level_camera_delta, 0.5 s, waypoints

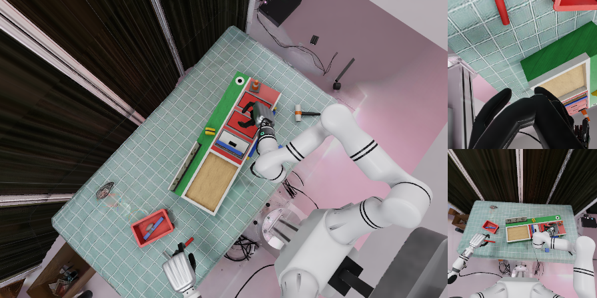R 57 960 267, -82 54 18, 33 19 93, 39, tips -24 89 126, -43 119 151, -31 77 82, -45 76 74, -65 69 67. L -136 959 -212, 32 80 51, -54 -29 79, 28, tips 19 95 117, 46 117 144, 39 79 96, 49 70 65, 58 73 48. Camera 1123, -1 99 15, 100 1 0

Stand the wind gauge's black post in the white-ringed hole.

R632513534490562496497t500501499i500500500l500500500 L500500500500500500507i500499500r500500500
